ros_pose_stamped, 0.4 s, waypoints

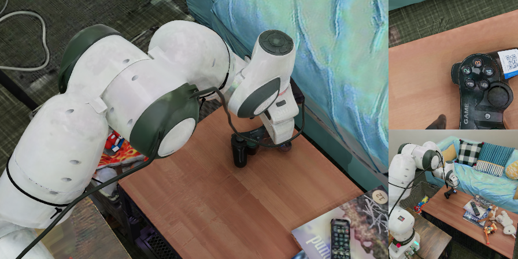R 620 85 81, 0 -1 -100, -25 -97 1, 80. Camera 60 -411 1310, 30 41 -86, 81 -59 0
pose: {position: {x: 0.6199, y: 0.0846, z: 0.0812}, orientation: {x: 0.992, y: -0.125, z: 0.002, w: 0.005}}
gripper: {position: 0.0798}

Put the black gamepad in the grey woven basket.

pose: {position: {x: 0.6283, y: 0.0828, z: 0.0233}, orientation: {x: 0.994, y: -0.112, z: -0.001, w: 0.000}}
gripper: {position: 0.0755}
